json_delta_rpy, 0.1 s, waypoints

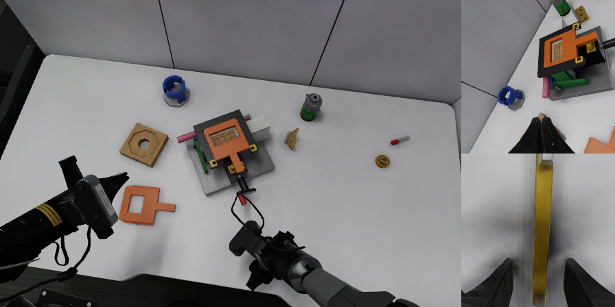R 194 -117 16, 3 0 -100, 86 -51 3, 38. L 264 180 276, 74 -39 -55, -67 -47 -57, 0. Camera 101 -46 870, 38 6 -92, 16 -99 0

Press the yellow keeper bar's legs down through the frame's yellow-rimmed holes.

{"right": {"position": {"x": -0.1, "y": -2.7, "z": -3.1}, "rotation": {"roll": -0.7, "pitch": 0.3, "yaw": -1.3}}, "left": {"position": {"x": 0.0, "y": 0.2, "z": -0.1}, "rotation": {"roll": 0.2, "pitch": 0.1, "yaw": 0.3}}}
